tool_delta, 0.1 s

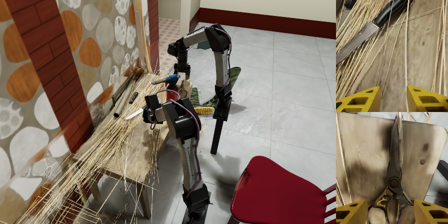R 88 853 1255, 1 100 -2, 98 -1 -18, 44. L -90 850 898, -23 69 69, 97 23 9, 24. Camera 1324, 0 67 74, 100 0 0

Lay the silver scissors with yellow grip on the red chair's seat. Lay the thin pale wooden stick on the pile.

R497502535500500500499 L481512521496500502499
